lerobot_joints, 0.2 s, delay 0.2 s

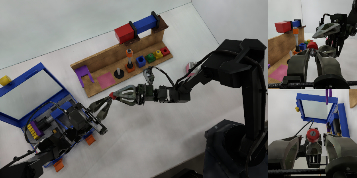R joints 14 36 46 -44 -84 96, 363 -30 152, 51 86 -1, -3 1 -100, 45. L joints -15 39 37 60 -83 -13, 363 8 149, 29 -96 0, -96 -29 -1, 11. Camera 153 15 763, 31 -17 -94, -51 -86 -1
{"right_j1.pos": 14.4, "right_j2.pos": 35.5, "right_j3.pos": 46.1, "right_j4.pos": -43.9, "right_j5.pos": -84.0, "right_j6.pos": 95.6, "right_grip.pos": 67, "left_j1.pos": -14.6, "left_j2.pos": 38.9, "left_j3.pos": 36.6, "left_j4.pos": 59.8, "left_j5.pos": -83.2, "left_j6.pos": -13.2, "left_grip.pos": 15}

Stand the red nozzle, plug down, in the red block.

{"right_j1.pos": 16.1, "right_j2.pos": 35.9, "right_j3.pos": 43.9, "right_j4.pos": -42.2, "right_j5.pos": -82.5, "right_j6.pos": 97.1, "right_grip.pos": 65, "left_j1.pos": -14.6, "left_j2.pos": 38.9, "left_j3.pos": 36.6, "left_j4.pos": 59.8, "left_j5.pos": -83.2, "left_j6.pos": -13.2, "left_grip.pos": 0}
